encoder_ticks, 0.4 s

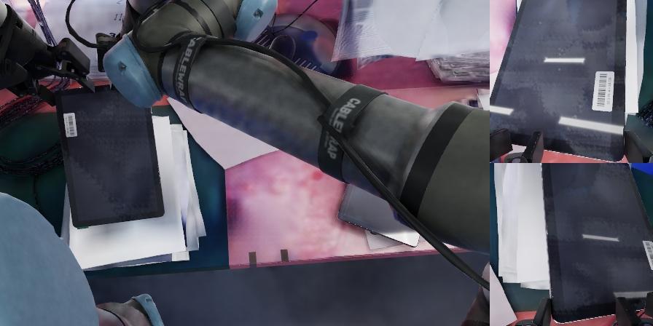R joints -40 -113 -85 -58 108 -141, 486 197 234, -11 39 -91, -21 89 40, 61. L joints -63 -87 -110 -81 71 202, 470 299 232, 1 -33 -94, -9 94 -33, 74. Camera 19 11 826, 46 -1 -89, -2 -100 0
1592,763,1085,1384,3279,440,61,1332,1063,802,1123,2859,4350,74

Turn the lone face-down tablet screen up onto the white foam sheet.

1593,750,1059,1429,3280,436,60,1332,1051,768,1170,2852,4357,73
